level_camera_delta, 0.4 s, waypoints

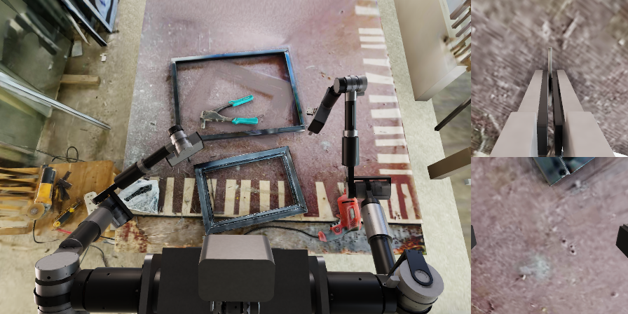R 341 1095 515, 0 100 0, 45 0 89, 82. L -183 1181 388, 1 100 -1, 83 0 55, 2. Camera 1193, 1 95 32, 100 -1 0

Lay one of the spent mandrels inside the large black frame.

R500500500500500500501 L500493500500500500498
